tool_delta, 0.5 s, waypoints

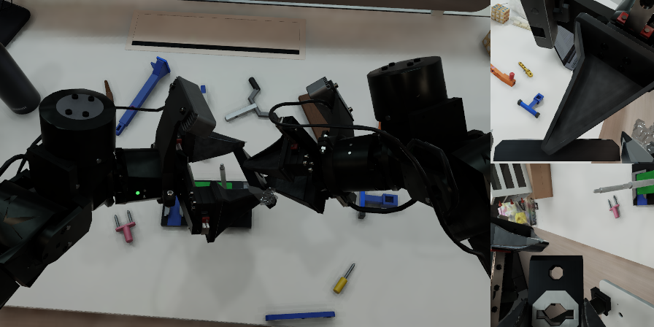R 19 453 199, -82 55 16, 52 84 -17, 36. L 3 446 201, 93 30 20, 32 -38 -87, 86. Camera 765, 0 91 42, 100 0 0

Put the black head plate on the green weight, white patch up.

R501500500500500500464 L500501501500500500449
